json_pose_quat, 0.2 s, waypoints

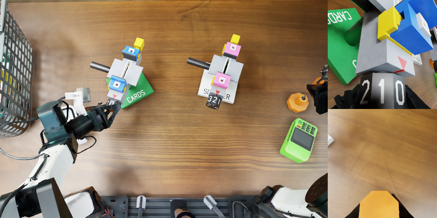R 342 -406 136, 69 22 -69, 34 -94 3, 19. L 294 199 99, 63 -67 -40, -23 -65 73, 40. Camera 30 32 906, 30 1 -95, 0 -100 -1
{"right": {"position": [0.342, -0.406, 0.136], "rotation": [0.053, -0.906, -0.163, -0.388], "gripper": 0.019}, "left": {"position": [0.294, 0.199, 0.099], "rotation": [0.418, 0.834, 0.042, 0.357], "gripper": 0.040}}

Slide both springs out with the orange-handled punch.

{"right": {"position": [0.350, -0.404, 0.187], "rotation": [0.048, -0.888, -0.179, -0.420], "gripper": 0.000}, "left": {"rotation": [0.418, 0.834, 0.041, 0.357], "gripper": 0.024}}
